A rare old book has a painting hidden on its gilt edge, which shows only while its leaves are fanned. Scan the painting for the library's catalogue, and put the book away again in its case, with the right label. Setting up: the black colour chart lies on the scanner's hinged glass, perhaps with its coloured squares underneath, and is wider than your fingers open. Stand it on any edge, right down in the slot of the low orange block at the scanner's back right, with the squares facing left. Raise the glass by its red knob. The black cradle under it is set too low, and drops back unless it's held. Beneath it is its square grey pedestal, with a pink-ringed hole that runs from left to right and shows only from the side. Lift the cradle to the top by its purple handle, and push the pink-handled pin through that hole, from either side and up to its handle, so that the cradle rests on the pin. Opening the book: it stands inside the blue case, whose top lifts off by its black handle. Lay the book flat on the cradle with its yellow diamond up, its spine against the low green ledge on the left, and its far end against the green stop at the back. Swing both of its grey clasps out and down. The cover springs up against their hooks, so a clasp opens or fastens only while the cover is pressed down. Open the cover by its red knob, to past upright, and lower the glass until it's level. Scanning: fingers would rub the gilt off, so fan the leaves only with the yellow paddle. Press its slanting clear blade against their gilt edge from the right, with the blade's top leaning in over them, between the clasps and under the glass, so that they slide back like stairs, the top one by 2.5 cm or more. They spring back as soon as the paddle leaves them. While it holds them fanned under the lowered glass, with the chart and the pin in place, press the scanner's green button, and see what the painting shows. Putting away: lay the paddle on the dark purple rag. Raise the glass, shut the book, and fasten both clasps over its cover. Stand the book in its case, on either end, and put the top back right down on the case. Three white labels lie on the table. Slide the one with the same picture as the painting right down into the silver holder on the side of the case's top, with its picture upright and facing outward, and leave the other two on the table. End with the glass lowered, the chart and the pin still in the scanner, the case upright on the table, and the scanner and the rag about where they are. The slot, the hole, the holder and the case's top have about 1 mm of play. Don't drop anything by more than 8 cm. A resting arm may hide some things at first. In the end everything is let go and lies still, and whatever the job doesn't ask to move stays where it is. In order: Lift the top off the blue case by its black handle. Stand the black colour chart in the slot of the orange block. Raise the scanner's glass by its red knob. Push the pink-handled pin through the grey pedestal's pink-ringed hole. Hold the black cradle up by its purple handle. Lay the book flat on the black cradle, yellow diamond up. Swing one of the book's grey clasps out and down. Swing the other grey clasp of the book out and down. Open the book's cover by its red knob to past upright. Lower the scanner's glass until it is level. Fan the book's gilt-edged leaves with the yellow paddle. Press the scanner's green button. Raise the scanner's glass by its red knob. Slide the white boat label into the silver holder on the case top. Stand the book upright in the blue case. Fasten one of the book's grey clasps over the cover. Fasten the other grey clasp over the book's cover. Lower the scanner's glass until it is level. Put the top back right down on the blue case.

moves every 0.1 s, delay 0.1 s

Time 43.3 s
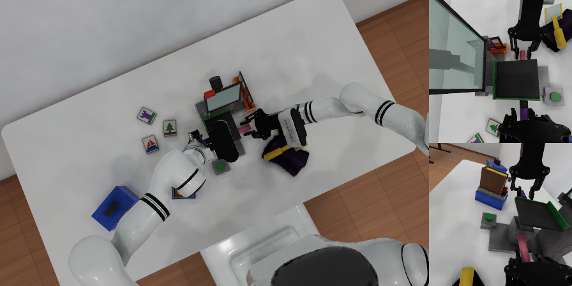C583 R527760292425565489461469587028e618670273 L496746281506595531538527411028e458648217

L498505494
L498504495
R511497505 L498504495
R522494510 L498503495
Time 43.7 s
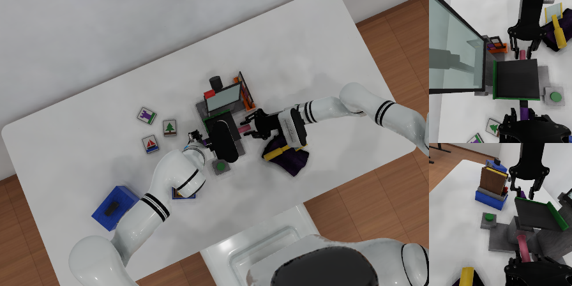C583 R527759291425565489461469587028e618669273 L496746280506595531538527411028e458648217

R521488511504496500500 L498492493
R513482507508490500500 L498480491
R504482502509485501506 L494475495501507503505
R500485502510484502506 L490476497503514505505
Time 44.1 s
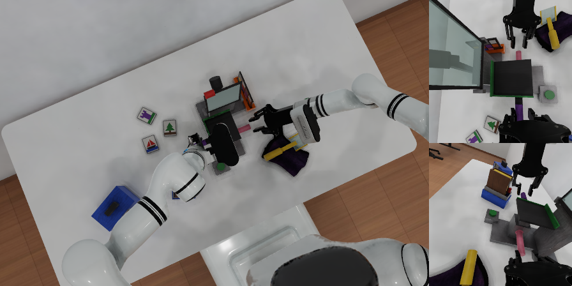C583 R533754294425565486452463580029e621666275 L496742278506595530535526410028e456645216

R499489502510485502507 L488481496504516505508
R499489501510485502500 L487485495505517505505
R499490500511485502505 L487489490505517504507
R499490500511484502500 L487490489506517504505
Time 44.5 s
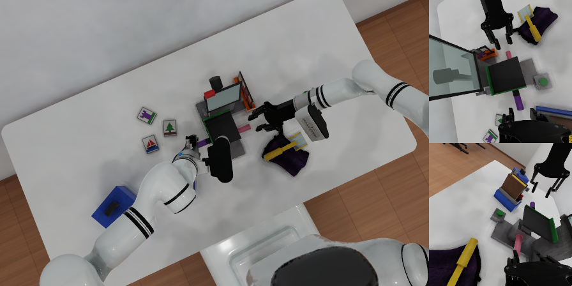C583 R533750294428566478437450560037e618663277 L493735275508594534510533406037e450639212

R500490501510485501500 L486491487507516504507
R498489501510485502500 L486492485508516504505
R499490500511484502505 L485493482508516504507
R499491501511485502505 L485494481509516504505
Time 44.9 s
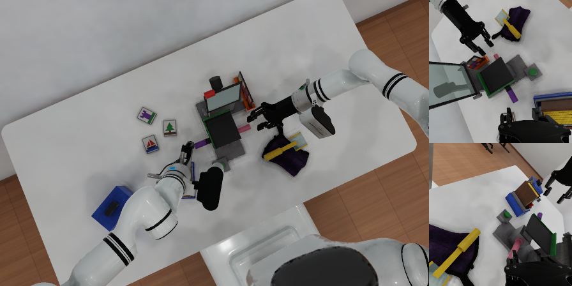C583 R533746293432567472428441535040e614660279 L489732270513590541483543411045e443635201

R499491500511485502507 L486496481509515505507
R500491501511485502500 L487497479509515506505
R500491501511485502506 L489497478510515506507
R500491501511485502500e493486507 L488499478510514507505
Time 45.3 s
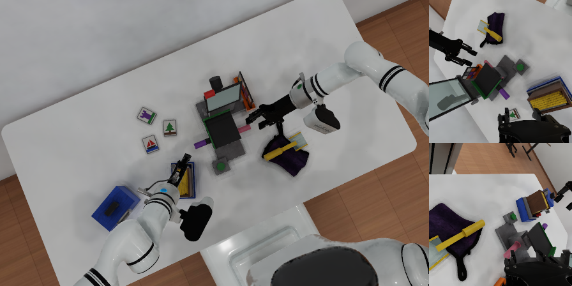C583 R532743292436570468425435508047e611657281 L485729262517585550459552425053e438633187

R500492501511485502505e493486506 L489501477510513508500
R498491502511485502500 L491502477510513508500
R499492500511485501506 L493503477510512509500
R500493499511485501505 L493503478510512510500
